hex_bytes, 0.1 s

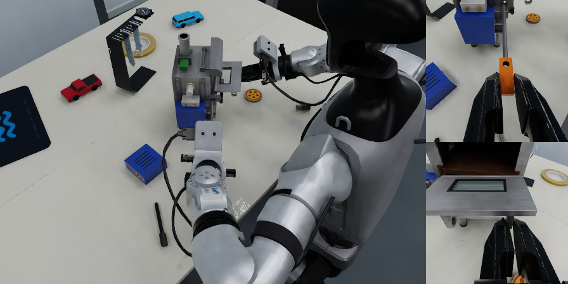R 61 599 672, -92 36 12, 9 -10 99, 6. L -7 590 436, 3 51 86, 100 1 -3, 14. Camera 711, 0 79 61, 100 0 0

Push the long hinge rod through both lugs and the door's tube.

7FB7EB804800800800FFF800800800800800800FFF
